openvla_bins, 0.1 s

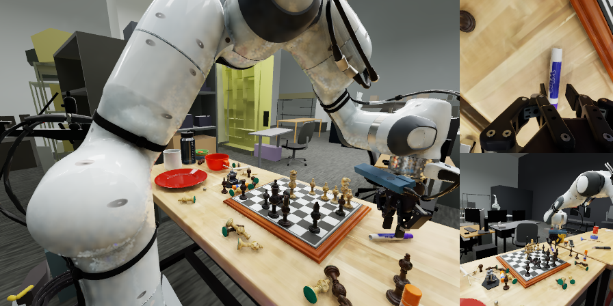R 450 210 521, -2 97 23, -4 -23 97, 35. Camera 370, 0 -97 -25

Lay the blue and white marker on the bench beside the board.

128 130 129 127 127 127 104
